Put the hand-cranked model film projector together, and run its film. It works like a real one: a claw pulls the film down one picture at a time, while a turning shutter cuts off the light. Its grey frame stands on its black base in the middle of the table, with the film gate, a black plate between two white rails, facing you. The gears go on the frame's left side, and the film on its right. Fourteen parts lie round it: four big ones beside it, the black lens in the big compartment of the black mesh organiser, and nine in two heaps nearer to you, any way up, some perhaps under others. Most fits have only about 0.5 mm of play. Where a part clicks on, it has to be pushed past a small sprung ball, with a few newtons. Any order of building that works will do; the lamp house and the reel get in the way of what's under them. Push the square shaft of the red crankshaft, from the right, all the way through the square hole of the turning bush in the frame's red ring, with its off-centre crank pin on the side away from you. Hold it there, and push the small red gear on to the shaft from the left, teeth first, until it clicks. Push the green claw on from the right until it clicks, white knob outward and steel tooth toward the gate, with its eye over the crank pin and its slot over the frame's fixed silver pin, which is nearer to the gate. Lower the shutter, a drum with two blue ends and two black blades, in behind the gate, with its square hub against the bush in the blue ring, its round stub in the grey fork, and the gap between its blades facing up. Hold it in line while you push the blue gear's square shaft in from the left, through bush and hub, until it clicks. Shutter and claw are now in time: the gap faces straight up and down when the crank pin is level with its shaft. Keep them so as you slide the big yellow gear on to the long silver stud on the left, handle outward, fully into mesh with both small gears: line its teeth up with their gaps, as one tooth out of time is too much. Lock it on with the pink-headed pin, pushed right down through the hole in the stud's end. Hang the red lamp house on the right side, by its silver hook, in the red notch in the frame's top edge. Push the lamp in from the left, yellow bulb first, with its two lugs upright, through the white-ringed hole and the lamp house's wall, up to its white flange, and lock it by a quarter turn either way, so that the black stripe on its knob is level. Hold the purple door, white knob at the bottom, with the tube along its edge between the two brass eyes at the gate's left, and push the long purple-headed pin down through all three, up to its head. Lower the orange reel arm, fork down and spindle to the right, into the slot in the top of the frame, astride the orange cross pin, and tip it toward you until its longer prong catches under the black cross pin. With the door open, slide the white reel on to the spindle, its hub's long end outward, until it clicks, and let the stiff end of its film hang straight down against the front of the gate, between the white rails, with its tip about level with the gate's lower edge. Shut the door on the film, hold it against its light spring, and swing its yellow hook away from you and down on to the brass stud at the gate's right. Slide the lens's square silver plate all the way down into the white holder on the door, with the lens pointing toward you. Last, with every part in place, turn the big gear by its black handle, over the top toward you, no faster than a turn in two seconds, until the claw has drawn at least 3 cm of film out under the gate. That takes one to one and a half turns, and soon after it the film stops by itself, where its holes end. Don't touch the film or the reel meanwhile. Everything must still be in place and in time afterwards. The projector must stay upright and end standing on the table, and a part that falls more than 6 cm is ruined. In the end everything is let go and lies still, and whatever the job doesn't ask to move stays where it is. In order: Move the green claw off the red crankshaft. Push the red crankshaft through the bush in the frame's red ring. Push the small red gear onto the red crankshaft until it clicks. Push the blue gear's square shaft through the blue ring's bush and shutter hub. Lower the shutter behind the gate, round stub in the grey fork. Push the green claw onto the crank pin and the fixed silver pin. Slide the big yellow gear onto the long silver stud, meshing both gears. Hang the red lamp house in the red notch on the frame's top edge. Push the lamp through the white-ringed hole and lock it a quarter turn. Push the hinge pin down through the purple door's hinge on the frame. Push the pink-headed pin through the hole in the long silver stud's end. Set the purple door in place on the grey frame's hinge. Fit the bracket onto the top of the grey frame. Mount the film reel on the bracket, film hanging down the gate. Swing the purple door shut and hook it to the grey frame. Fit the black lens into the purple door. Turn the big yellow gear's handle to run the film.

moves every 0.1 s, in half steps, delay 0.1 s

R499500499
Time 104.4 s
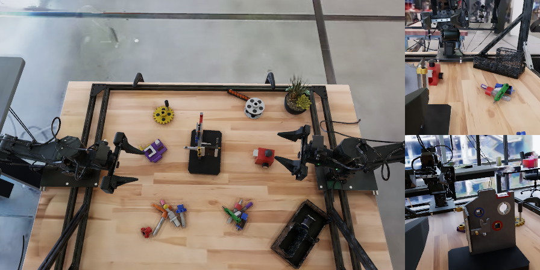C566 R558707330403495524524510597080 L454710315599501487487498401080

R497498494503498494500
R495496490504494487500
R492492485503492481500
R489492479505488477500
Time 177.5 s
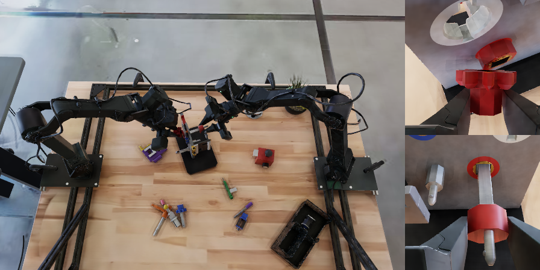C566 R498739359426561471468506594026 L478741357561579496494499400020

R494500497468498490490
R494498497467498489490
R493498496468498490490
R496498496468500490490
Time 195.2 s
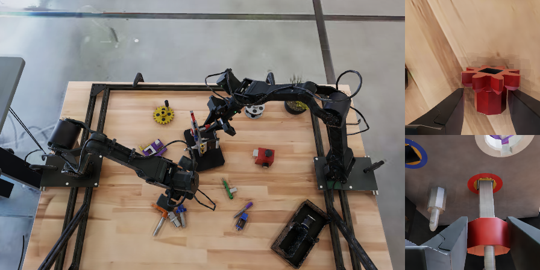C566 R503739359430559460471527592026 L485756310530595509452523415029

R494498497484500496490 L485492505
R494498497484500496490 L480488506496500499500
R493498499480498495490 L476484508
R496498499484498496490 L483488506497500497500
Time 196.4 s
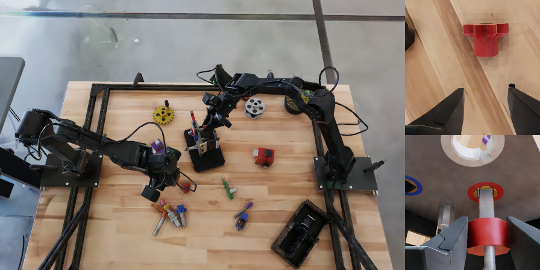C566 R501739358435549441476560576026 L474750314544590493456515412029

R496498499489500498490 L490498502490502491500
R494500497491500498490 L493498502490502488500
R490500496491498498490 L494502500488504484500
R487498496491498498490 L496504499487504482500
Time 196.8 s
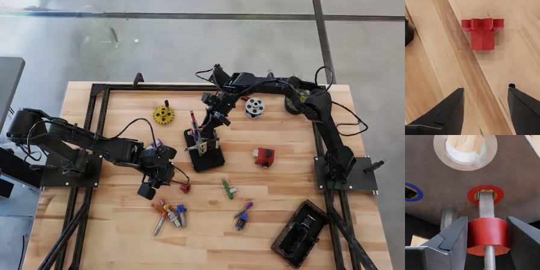C566 R500739358436545438477566572026 L473750315551585486456512411029

R490498496 L497502500490502488500
R494500497 L501502499491504486500
R496500499 L507504498489504482500
L508504500489504479500
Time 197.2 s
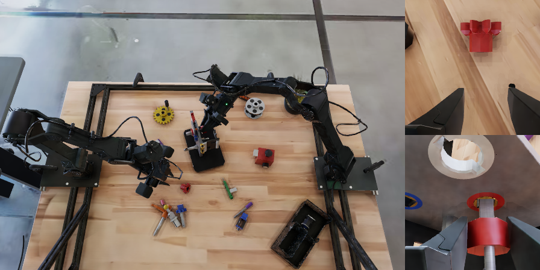C566 R499739358437544436477568569026 L473751314560577479456510411029

L506502497491504486500
L504504498494504489500
L507502498494504486500
L508504500494506483500
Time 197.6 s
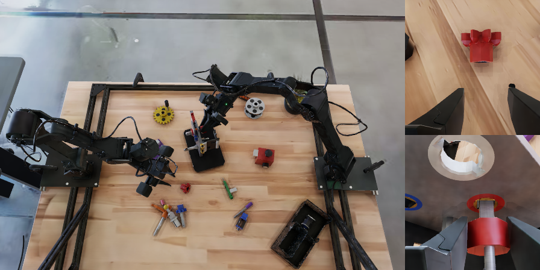C566 R499739358437544436477568569026 L474751314568568473455509411029

L510504498494506483500
L507502498494504489500
L501498499492506482500
L501496499490510472500
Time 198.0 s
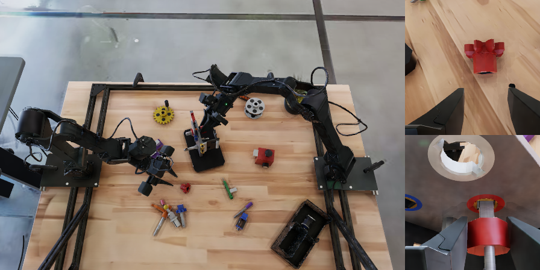C566 R499739358437544436477568570026 L476752314573560468454510412029

L501498499495508479500
L501498499500502492500
hold
hold
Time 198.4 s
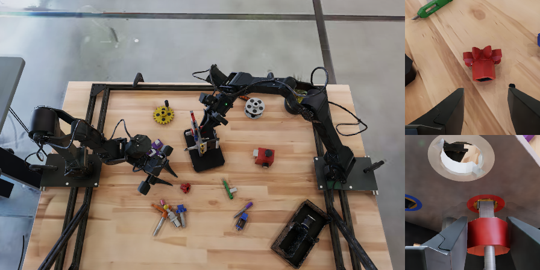C566 R499739358437544436477568570026 L476751314579550464452512413029

hold
hold
L512508492497496500508
L523514486497492500508
L519508488499492499506
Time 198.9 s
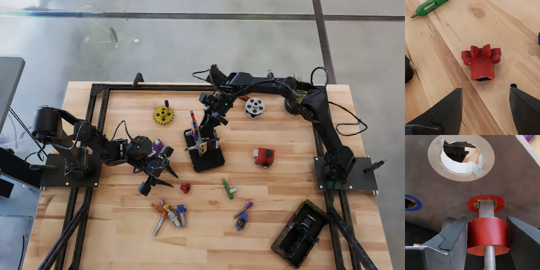C566 R499739358437544436477568570026 L478752313579550465454511412035

L517508491500494497500
L517510491500496497500
L519510491500496500500
L517506494
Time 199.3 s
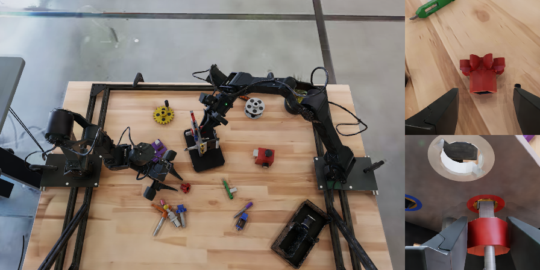C566 R499739358437544436477568570026 L481754311581549468457512410036

L510504495500496500500
L508504497
L508504497
L510504498
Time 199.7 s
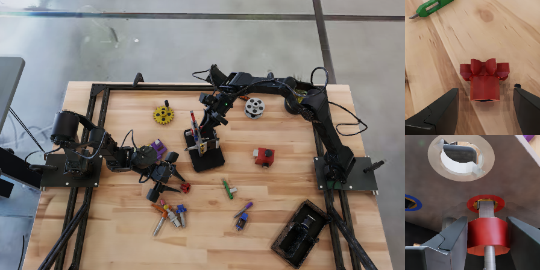C566 R499739358437544436477568570026 L483755310581550470459512410036

L508504497
L510504495
L508504497
L504500498
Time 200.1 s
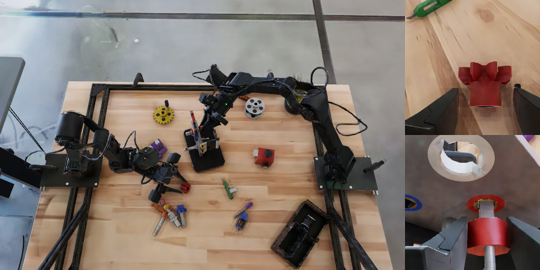C566 R499739358437544436477568570026 L484756310581550469459512410036

hold
hold
hold
L500500500500500500463
L500500500499500499463
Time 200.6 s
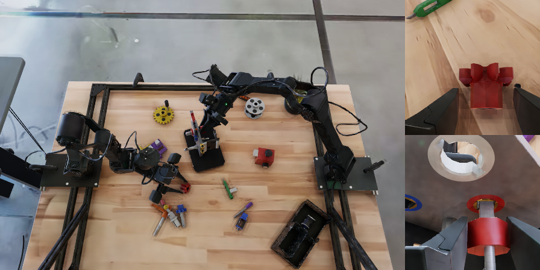C566 R499739358437544436477568570026 L485757310581550470459512410031

L500500500500500500476
L500500500500500500480
L500500500500500500480
L500500500500500500480
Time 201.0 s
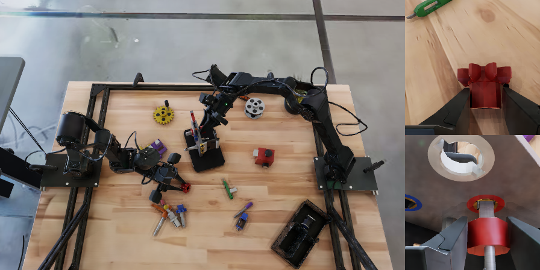C566 R499739358437544436477568570026 L485756310582549470459512410021

hold
hold
L500488500
L500476500
L500444500
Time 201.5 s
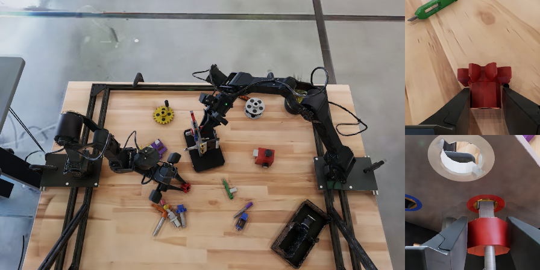C566 R499739358437544436477568570026 L485754310581550470459512410021

L500414500
L497442500
L500480500
L500500500
